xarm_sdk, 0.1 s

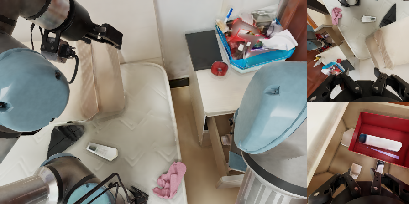R 437 -114 -107, 19 -10 -98, -71 -70 -7, 68. L 374 316 414, 47 1 -88, 0 100 1, 87. Camera 66 5 752, 43 31 -85, 35 -92 -16
right.set_servo_cartesian([436.6, -114.4, -106.8, -176.2, -11.7, -46.1])
right.set_gripper_position(660)
left.set_servo_cartesian([374.2, 316.4, 414.1, 179.3, 27.9, 179.9])
left.set_gripper_position(847)

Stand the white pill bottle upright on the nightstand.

right.set_servo_cartesian([438.5, -105.2, -119.8, -175.0, -12.7, -51.3])
right.set_gripper_position(662)
